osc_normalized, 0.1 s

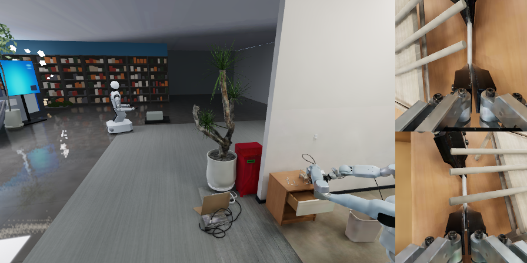R 713 3 383, 36 68 -64, 93 -22 30, 3. L 722 54 387, 45 -37 -81, -82 19 -54, 3. Camera -629 1500 1481, 93 -20 -32, -22 -98 0

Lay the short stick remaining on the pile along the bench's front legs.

[-0.005, 0.004, 0.004, 0.000, 0.000, 0.000, 1.00, 0.007, 0.000, 0.013, 0.000, 0.000, 0.000, 0.68]
